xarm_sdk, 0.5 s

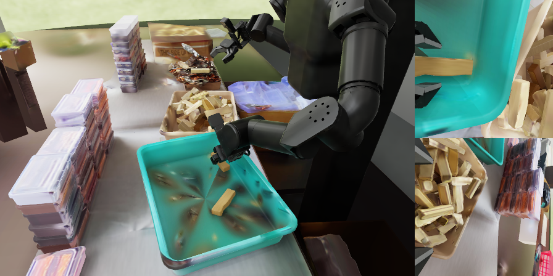R 261 -428 281, 75 33 -58, 39 -92 -2, 107. L 307 51 49, 5 -63 -78, -94 -29 17, 51. Camera 468 883 688, -11 -83 -54, -99 13 0
right.set_servo_cartesian([260.5, -428.5, 280.5, -178.3, -54.7, 21.5])
right.set_gripper_position(850)
left.set_servo_cartesian([307.2, 50.8, 48.6, 167.7, -37.3, -65.6])
left.set_gripper_position(404)

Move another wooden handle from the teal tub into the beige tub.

left.set_servo_cartesian([308.3, 43.6, 30.6, 167.7, -37.4, -65.6])
left.set_gripper_position(383)
